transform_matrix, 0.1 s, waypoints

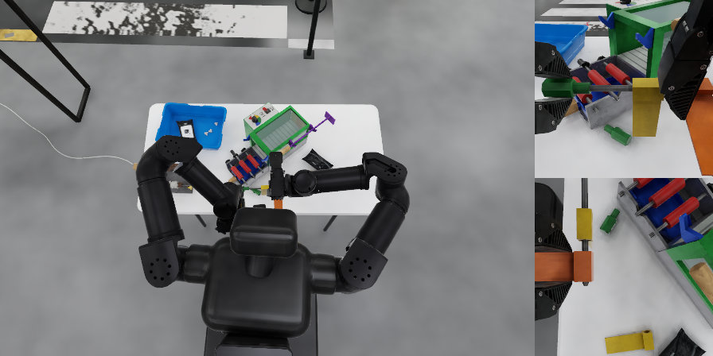R 324 -42 162, 15 2 -99, 10 -99 0, 35. L 333 118 159, 76 7 -64, -64 -7 -77, 23. Camera -40 -22 1294, 36 2 -93, 6 -100 0
right matrix: 0.983 0.103 0.152 0.324 0.101 -0.995 0.018 -0.042 0.153 -0.002 -0.988 0.162; gripper: 0.035
left matrix: 0.098 -0.637 0.765 0.333 -0.995 -0.071 0.068 0.118 0.011 -0.768 -0.641 0.159; gripper: 0.023

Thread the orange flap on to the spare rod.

right matrix: 0.982 0.106 0.155 0.320 0.105 -0.994 0.015 -0.015 0.156 0.001 -0.988 0.162; gripper: 0.000
left matrix: 0.108 -0.632 0.767 0.333 -0.994 -0.069 0.083 0.118 0.000 -0.772 -0.636 0.158; gripper: 0.000
